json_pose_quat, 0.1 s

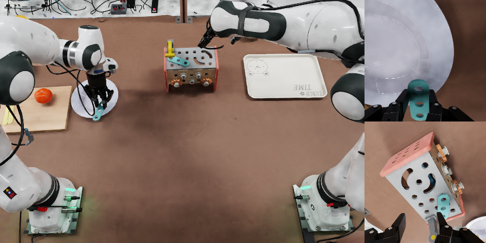R 561 -77 269, 19 38 -91, -90 44 0, 52. L 386 385 62, -41 10 -91, -26 -96 2, 34. Camera -188 -2 1049, 44 2 -90, -1 -100 -2
{"right": {"position": [0.561, -0.077, 0.269], "rotation": [0.184, -0.517, 0.828, 0.115], "gripper": 0.052}, "left": {"position": [0.386, 0.385, 0.062], "rotation": [0.020, -0.967, 0.131, 0.216], "gripper": 0.034}}

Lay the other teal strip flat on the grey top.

{"right": {"position": [0.559, -0.117, 0.296], "rotation": [0.171, -0.525, 0.826, 0.113]}, "left": {"position": [0.346, 0.374, 0.079], "rotation": [0.043, -0.959, 0.189, 0.208], "gripper": 0.000}}
